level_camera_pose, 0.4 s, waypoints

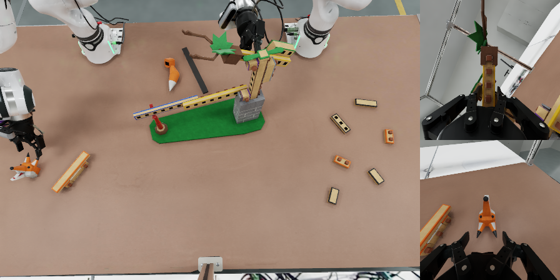R -761 972 303, -18 79 -59, -96 -1 28, 83. L 126 662 529, 7 -8 -99, -46 88 -11, 46. Camera 1046, -2 94 34, 100 2 0
R310743326482579441404499528083 L531665382507492401454588489046

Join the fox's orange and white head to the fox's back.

R310743326483579441404499528083 L530665382506491401454588489046
